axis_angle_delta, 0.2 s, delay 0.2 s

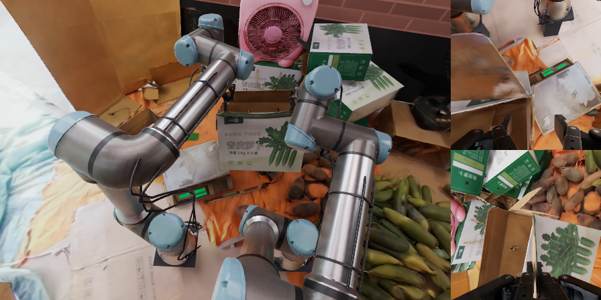R 389 -188 586, 50 -6 -86, -85 -19 -49, 5. L 457 83 514, -22 -7 -97, 9 99 -9, 61. Camera -195 43 1211, 54 0 -84, 4 -100 2

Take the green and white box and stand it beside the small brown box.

right gripper: 0.0
left position: -0.9 -0.1 -4.3; rotation: 0.30 -0.95 -0.04 0.8; gripper: 2.0
